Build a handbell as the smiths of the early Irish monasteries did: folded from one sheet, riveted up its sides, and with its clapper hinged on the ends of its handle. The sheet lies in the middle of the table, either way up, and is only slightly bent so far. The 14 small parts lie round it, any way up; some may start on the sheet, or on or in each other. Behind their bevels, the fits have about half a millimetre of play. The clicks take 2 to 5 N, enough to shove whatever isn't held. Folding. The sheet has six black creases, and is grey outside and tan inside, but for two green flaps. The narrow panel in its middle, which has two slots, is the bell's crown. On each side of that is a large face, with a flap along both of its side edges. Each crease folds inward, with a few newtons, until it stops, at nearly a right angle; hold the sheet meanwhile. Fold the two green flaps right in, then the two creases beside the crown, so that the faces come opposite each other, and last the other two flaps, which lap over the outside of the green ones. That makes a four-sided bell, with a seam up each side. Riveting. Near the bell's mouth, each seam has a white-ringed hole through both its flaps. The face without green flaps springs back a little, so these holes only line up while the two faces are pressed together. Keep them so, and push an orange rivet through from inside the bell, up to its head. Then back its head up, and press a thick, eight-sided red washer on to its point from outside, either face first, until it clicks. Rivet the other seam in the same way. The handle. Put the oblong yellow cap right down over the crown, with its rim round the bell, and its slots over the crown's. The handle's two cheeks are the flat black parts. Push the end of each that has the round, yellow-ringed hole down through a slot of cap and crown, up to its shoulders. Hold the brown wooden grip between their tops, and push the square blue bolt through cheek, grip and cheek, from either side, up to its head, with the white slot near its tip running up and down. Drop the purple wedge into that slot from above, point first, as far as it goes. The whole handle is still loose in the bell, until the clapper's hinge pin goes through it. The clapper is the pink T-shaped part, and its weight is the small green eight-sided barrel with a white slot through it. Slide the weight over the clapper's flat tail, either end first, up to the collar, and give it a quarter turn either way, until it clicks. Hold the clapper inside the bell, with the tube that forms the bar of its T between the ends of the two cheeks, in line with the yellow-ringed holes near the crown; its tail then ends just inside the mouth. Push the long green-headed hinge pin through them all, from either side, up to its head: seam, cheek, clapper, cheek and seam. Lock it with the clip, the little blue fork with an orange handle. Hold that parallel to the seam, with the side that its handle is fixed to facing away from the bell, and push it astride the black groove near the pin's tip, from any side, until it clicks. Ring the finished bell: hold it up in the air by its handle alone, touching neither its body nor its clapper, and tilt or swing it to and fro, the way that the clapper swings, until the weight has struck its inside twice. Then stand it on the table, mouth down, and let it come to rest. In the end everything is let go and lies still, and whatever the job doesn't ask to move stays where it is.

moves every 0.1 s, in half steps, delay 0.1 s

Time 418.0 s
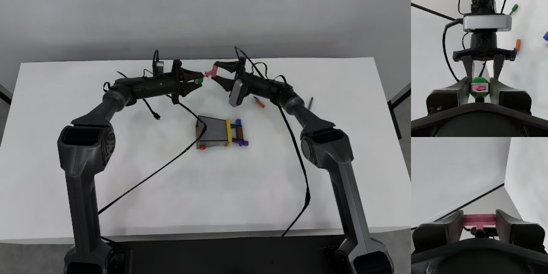C568 R502704391408497539478587456042 L494693375588531535485589457027

R484494488501494503490 L509512513498496506490
R484494488501494503490 L509512513500496504490
R484494488501494503490 L509512513500496504490
R484494488501494503490 L509512513500496504490
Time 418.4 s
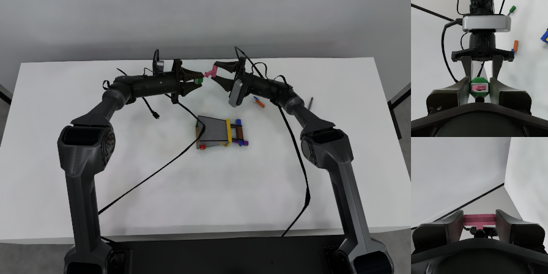C568 R502704391408496539478587456042 L494693375588532534484588456027

R484494488501494503490 L507512514500496504490
R484494488501494503490 L509512513500496504490
R484494488501494503490 L509512513500496504490
R484494488501494503490 L507512514501496506490
